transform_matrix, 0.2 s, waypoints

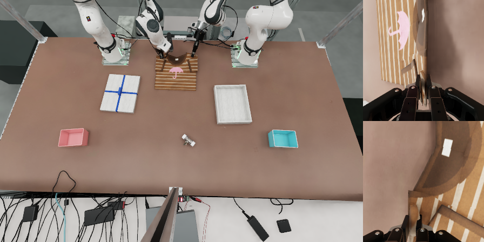R 11 -137 57, -30 1 -95, 94 20 -29, 14. L 11 101 55, 62 -29 -72, -74 8 -67, 13. Camera 872 33 1034, -31 -1 -95, -2 100 0
right matrix: -0.189 0.936 -0.297 0.011 0.979 0.202 0.014 -0.137 0.073 -0.288 -0.955 0.057; gripper: 0.014
left matrix: -0.252 -0.740 0.624 0.011 -0.953 0.077 -0.294 0.101 0.169 -0.668 -0.724 0.055; gripper: 0.013

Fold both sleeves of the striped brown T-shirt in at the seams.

right matrix: -0.173 0.937 -0.303 0.037 0.984 0.175 -0.021 -0.138 0.034 -0.302 -0.953 0.111; gripper: 0.000
left matrix: -0.250 -0.751 0.611 0.038 -0.960 0.109 -0.259 0.102 0.128 -0.651 -0.748 0.108; gripper: 0.000
